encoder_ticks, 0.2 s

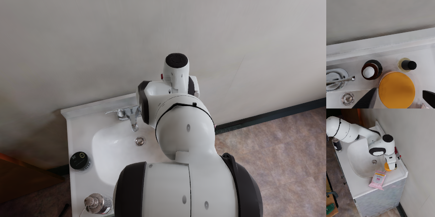R joints -23 23 4 -112 -2 142 40, 602 -203 66, 7 -1 -100, -22 -98 0, 83. Camera 179 -40 894, 45 -12 -89, -30 -95 -2
1787,2308,2096,768,2025,3660,2504,83

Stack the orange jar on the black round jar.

1790,2333,2094,760,2021,3693,2508,85
